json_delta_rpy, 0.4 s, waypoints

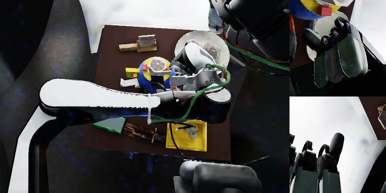R 522 -120 314, 0 38 -92, -100 -7 -3, 64, tips 43 116 71, 46 27 77, 21 76 6, 35 74 -10, 48 73 -25. L 422 -63 129, -7 0 -100, 100 -7 -7, 10, tips 32 -88 70, 31 -51 72, 20 -73 13, 36 -71 1, 49 -73 -16. Camera 131 19 767, 35 3 -94, 7 -100 0

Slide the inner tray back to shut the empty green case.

{"right": {"grip": 0.74, "thumb": {"thumb_x": 0.1, "thumb_y": -0.4, "thumb_z": 0.0}, "index": {"index_x": 0.0, "index_y": 0.3, "index_z": -0.1}}, "left": {"position": {"x": -0.7, "y": -5.8, "z": 12.2}, "rotation": {"roll": -0.1, "pitch": -0.4, "yaw": -0.4}, "grip": 0.24, "thumb": {"thumb_x": -0.1, "thumb_y": -2.8, "thumb_z": 0.9}, "index": {"index_x": 0.2, "index_y": 2.7, "index_z": 1.0}}}
